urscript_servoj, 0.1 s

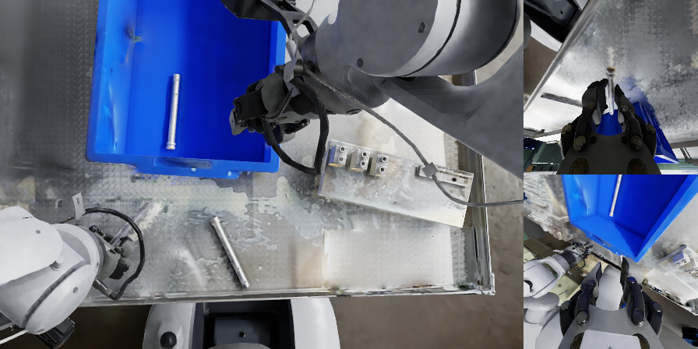R joints 42 -65 -29 -89 70 29 58, 401 0 230, -10 48 -87, 20 -85 -49, 33. L joints -53 -49 62 -136 149 -25 41, 246 208 60, -1 1 -100, 62 78 0, 10. Camera 304 8 694, 8 -5 -100, -1 -100 5
servoj([0.7265, -1.1328, -0.5019, -1.5479, 1.2242, 0.5084, 1.0175]) # right
rq_move(184) # right
servoj([-0.9205, -0.8580, 1.0802, -2.3708, 2.5963, -0.4323, 0.7116]) # left
rq_move(235) # left

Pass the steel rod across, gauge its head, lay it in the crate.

servoj([0.7476, -1.0753, -0.5038, -1.5945, 1.2068, 0.4780, 1.0553]) # right
rq_move(182) # right
servoj([-1.0324, -0.8515, 0.9314, -2.4022, 2.3119, -0.6044, 0.7535]) # left
rq_move(255) # left
